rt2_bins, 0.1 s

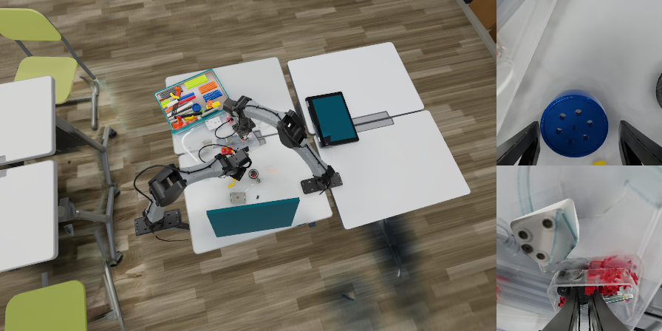R 331 -89 23, -15 1 -99, 34 -94 -7, 10. L 163 -4 20, 19 -18 -97, -71 -70 0, 65. Camera -166 31 1160, 28 -9 -96, -23 -97 2

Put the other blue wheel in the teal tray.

0 128 128 128 128 128 128 241 128 128 128 128 128 128 83
